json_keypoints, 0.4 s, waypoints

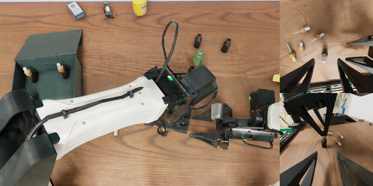R 225 -112 62, 12 96 -25, 99 -12 -1, 49. L 227 -36 98, 18 -4 -98, -19 -98 1, 56. Camera 6 -4 711, 44 7 -90, 5 -100 -5
{"right": {"points": [210.7, -227.0, 92.1, 190.4, -107.5, 62.0, 259.1, -116.1, 61.2]}, "left": {"points": [205.3, -30.9, 215.6, 220.0, -73.5, 98.1, 234.3, 1.0, 97.3]}}

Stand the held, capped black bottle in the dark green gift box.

{"right": {"points": [210.6, -226.9, 92.0, 189.8, -107.3, 62.0, 259.5, -116.1, 61.1]}, "left": {"points": [200.5, -27.6, 159.7, 212.2, -67.3, 40.8, 226.7, 7.5, 41.7]}}
